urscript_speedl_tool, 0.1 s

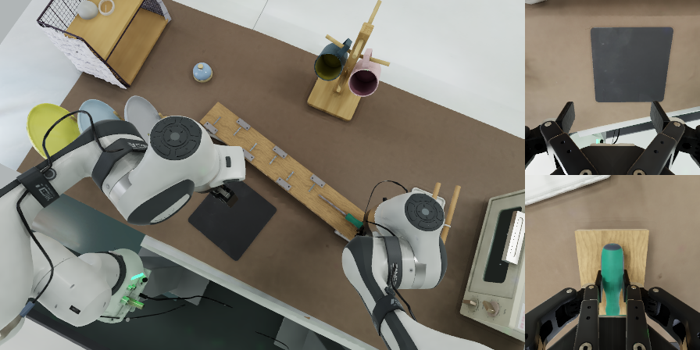R 286 897 77, 0 100 -1, -63 -1 -77, 26. L -120 754 162, 0 100 1, 77 0 -63, 88. Camera 979, 0 97 25, 100 0 0

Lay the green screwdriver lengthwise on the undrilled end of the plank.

speedl(in_tool([0.000, 0.000, -0.016, 0.00, 0.00, 0.00]), a=5) # right
rq_move(95) # right
speedl(in_tool([0.000, 0.000, 0.000, 0.00, 0.00, 0.00]), a=5) # left
rq_move(0) # left
